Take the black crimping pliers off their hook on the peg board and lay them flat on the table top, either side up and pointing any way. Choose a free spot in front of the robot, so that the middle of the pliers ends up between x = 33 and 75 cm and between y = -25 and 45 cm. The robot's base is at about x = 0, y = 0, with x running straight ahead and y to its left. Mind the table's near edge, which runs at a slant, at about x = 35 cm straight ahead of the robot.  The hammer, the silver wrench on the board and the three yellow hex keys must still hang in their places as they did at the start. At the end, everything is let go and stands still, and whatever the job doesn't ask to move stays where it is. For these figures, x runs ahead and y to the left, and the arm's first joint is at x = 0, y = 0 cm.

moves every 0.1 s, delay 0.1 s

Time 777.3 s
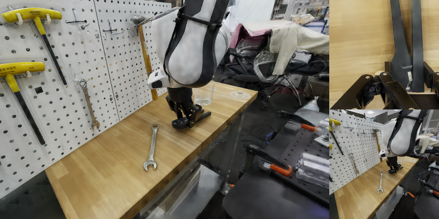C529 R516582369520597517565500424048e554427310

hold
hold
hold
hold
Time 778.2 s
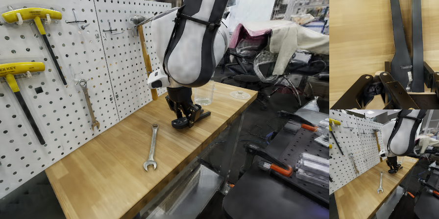C529 R516582370519597517565500424056e554427310

R501500499500500499532
R501500499500500499520
R501500499500500499508
hold
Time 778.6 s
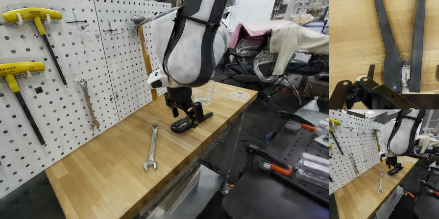C529 R516582369520597516565500424088e554427310

hold
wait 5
R500493501
R500487501
R499474498
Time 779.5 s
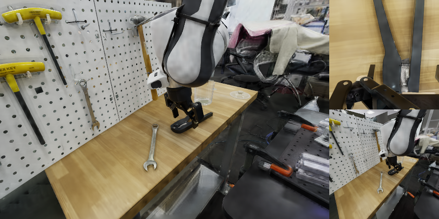C529 R516582369520596516565499424088e555427309

R498462494
R496452487
R496448482
R499455481499502502500
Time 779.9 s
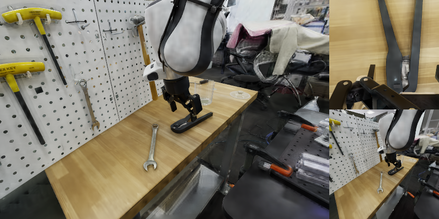C529 R513572369521596518566500425088e559423307

R503464482499502502500
R508478487
R511489491
R511495495
